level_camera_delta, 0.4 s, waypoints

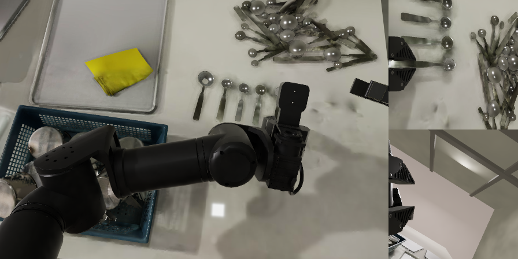R 289 523 253, -93 -32 17, -18 82 55, 36. L 192 751 276, 12 84 53, 98 0 -21, 11. Camera 782, 0 95 33, 100 0 0

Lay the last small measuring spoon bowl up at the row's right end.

R500500500500500500501 L500509498500500501489
